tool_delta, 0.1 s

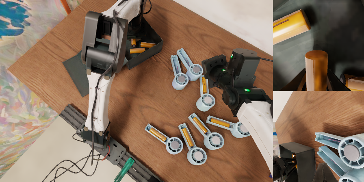R 249 569 309, -15 62 77, 37 76 -54, 0. L -18 670 492, -3 99 14, 100 3 2, 21. Camera 704, -1 94 33, 100 1 0

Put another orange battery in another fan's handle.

R494522518495498502500 L518503464497508499489
